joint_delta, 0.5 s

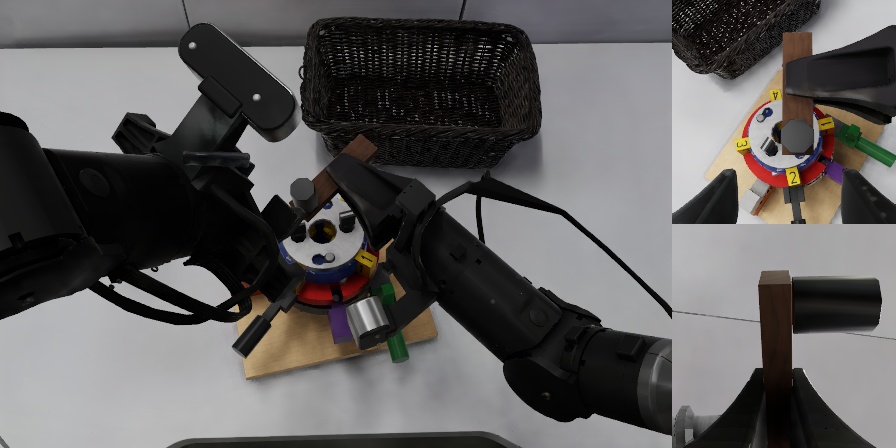R joints 51 85 -32 5 -53 -104, 280 -4 272, 70 71 8, -20 8 98, 10. L joints -59 72 -77 20 63 -12, 225 53 325, 53 -39 -76, -70 -71 -12, 43. Camera -9 9 698, 50 -1 -87, -1 -100 1

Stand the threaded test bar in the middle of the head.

R499498496501480500490 L500500500500500500501
